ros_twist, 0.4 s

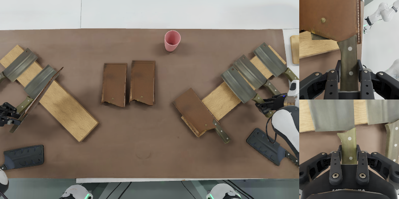R 507 -543 74, 12 7 -99, 52 -85 0, 34. L 436 548 162, -35 -84 -42, -61 -14 78, 32. Camera 436 -8 860, 12 0 -99, -1 -100 0

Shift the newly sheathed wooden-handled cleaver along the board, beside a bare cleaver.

right_twist: {linear: {x: 0.000, y: 0.000, z: 0.000}, angular: {x: 0.00, y: 0.00, z: 0.00}}
right_gripper: {position: 0.000}
left_twist: {linear: {x: 0.000, y: 0.003, z: -0.076}, angular: {x: 0.34, y: 0.32, z: 0.19}}
left_gripper: {position: 0.000}
